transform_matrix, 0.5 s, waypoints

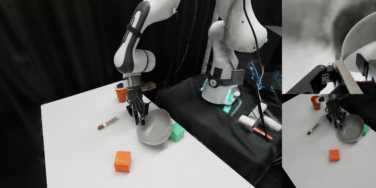R 457 -67 53, 14 58 -81, -35 79 50, 31. Camera 705 357 554, -43 -71 -56, -85 53 -2
matrix: -0.927 -0.348 0.143 0.457 -0.208 0.791 0.575 -0.067 -0.313 0.504 -0.805 0.053; gripper: 0.031

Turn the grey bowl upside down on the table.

matrix: -0.928 -0.345 0.139 0.462 -0.212 0.797 0.565 -0.068 -0.306 0.495 -0.813 0.042; gripper: 0.000
